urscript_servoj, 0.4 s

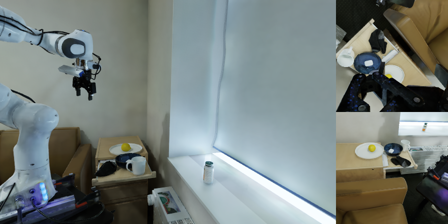R joints 14 -54 2 -149 15 106 -2, 293 141 651, 10 28 -95, -23 94 25, 85. Camera -207 -846 709, 78 61 -13, 62 -79 0
servoj([0.2433, -0.9347, 0.0310, -2.6067, 0.2610, 1.8502, -0.0397])
rq_move(0)

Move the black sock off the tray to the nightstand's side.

servoj([0.2326, -0.6179, 0.0986, -2.7384, 0.2320, 2.2358, -0.0858])
rq_move(24)
